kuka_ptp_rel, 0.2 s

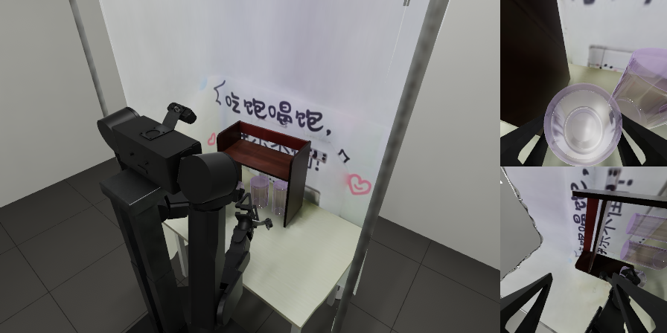R joints 20 14 20 -95 -85 38 -2, 299 -100 256, 85 41 33, 37 -1 -93, 90. L joints 7 1 -24 68 14 37 -1, 478 142 85, 90 24 -36, 26 -97 1, 79. Camera -409 -674 1050, 64 52 -56, 63 -77 0

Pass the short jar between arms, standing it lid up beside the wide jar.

R: GRIP(91.2)
L: PTP_REL {A1 2.54, A2 -0.14, A3 0.43, A4 -3.34, A5 1.04, A6 -1.10, A7 0.46}
L: GRIP(37.6)
